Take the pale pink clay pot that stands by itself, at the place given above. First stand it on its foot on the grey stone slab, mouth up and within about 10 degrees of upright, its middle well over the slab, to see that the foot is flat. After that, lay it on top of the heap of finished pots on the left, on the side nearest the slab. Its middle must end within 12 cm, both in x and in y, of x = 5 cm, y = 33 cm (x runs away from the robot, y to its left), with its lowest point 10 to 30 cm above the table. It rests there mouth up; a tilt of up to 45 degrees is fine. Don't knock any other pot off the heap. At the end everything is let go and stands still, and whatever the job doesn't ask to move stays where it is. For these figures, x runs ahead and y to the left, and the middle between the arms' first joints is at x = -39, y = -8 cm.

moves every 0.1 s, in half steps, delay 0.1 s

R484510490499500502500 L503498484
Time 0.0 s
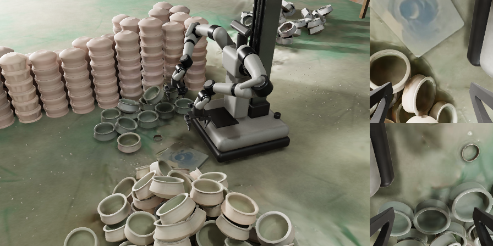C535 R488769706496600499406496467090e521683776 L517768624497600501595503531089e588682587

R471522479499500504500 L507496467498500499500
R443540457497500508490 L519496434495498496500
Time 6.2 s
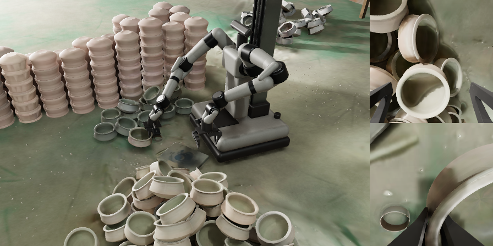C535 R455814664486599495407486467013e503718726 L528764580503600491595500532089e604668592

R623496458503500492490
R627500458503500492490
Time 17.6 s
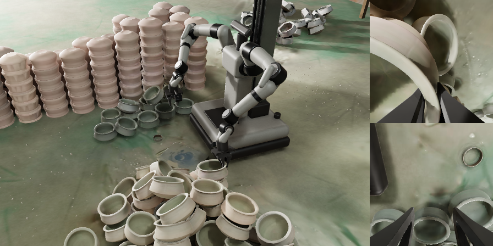C535 R485778703499600500405499468044e515682768 L549782557512594467595500533016e602670592

L491502497501502503533
L494502500499502502527
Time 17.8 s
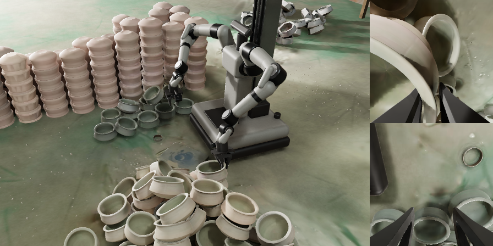C535 R485778703499600500405499468044e515682768 L548781557511594467595500532038e602670592

L497506501500502500507
L499506502
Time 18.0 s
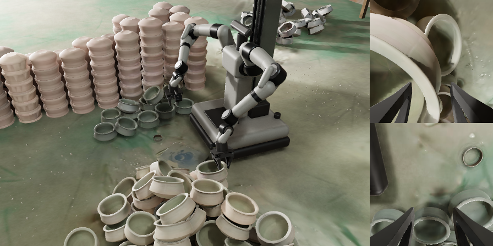C535 R485778703499600500405499468044e515682768 L547781557510594467595501532044e601670592

L499504502
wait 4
L499478510
L496454518
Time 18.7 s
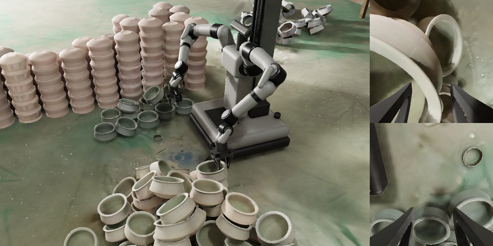C535 R485778703499600500405499468044e515682768 L547781557510594467595501532044e602670593

L488412528
L494390530
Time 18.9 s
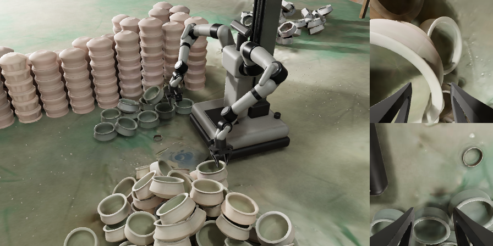C535 R485778703499600500405499468044e515682768 L545773561510594468595500531044e605667595

L493402525
L496424518
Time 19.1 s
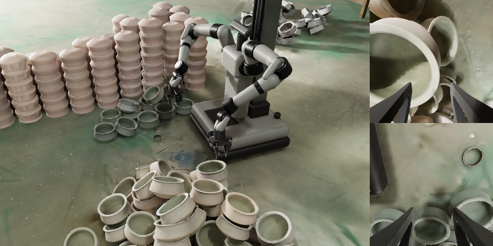C535 R485778703499600500405499468044e515682768 L543762564509594467595501530044e610663597

L504462508
L504484501
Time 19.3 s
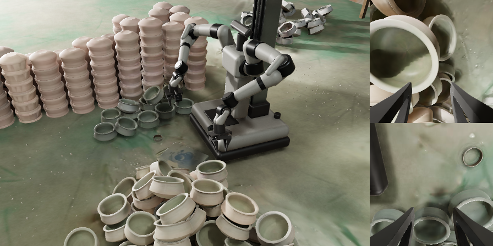C535 R485778703499600500405499468044e515682768 L544759565509594467595501531044e612662598

L505496498
L504496499
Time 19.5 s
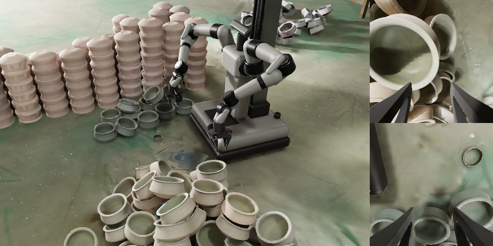C535 R485778703499600500405499468044e515682768 L544758565510594467595501531044e613662599

L504496499
L504498499
L504498499
hold
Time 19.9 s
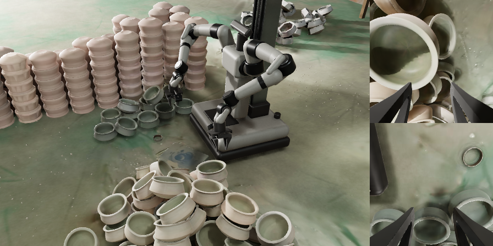C535 R485778703499600500405499468044e515682768 L544758565510594467595501531044e613662599

hold
hold
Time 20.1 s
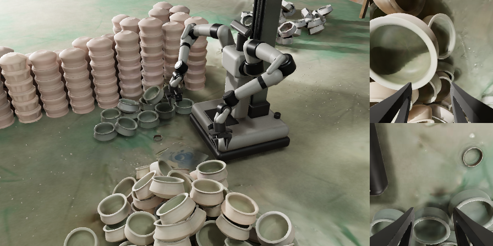C535 R485778703499600500405499468044e515682768 L544758565510594467595501531044e613662599

hold
hold
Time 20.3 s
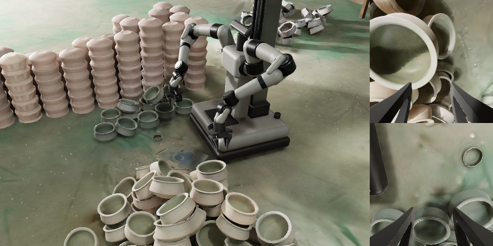C535 R485778703499600500405499468044e515682768 L544758565510594467595501531044e613662599

hold
hold
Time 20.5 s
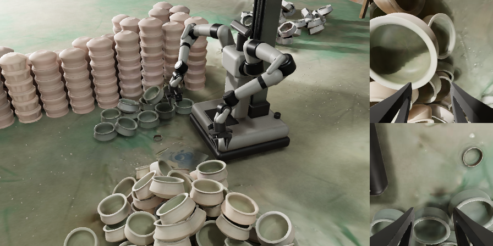C535 R485778703499600500405499468044e515682768 L544758565510594467595501531044e613662599

hold
hold
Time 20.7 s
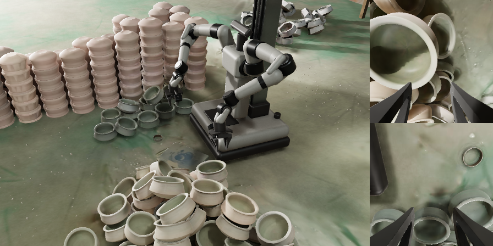C535 R485778703499600500405499468044e515682768 L544758565510594467595501531044e613662599

hold
hold
